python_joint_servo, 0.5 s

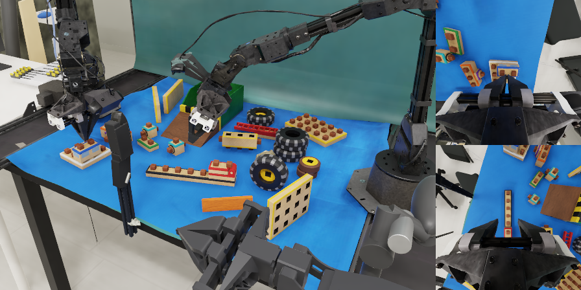R joints 18 6 19 1 35 -1, -139 -31 132, -15 47 -87, 95 32 0, 48. L joints -43 2 31 -2 60 -37, -215 250 80, 1 6 -100, -100 8 -1, 0. Camera -777 -448 546, 75 42 -51, 49 -87 0
right.servo_j([0.311, 0.106, 0.333, 0.012, 0.616, -0.023])
right.gripper.move(0.048)
left.servo_j([-0.746, 0.026, 0.543, -0.036, 1.050, -0.650])
left.gripper.move(0.000)

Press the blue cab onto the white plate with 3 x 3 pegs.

left.servo_j([-0.751, 0.015, 0.548, -0.036, 1.045, -0.655])
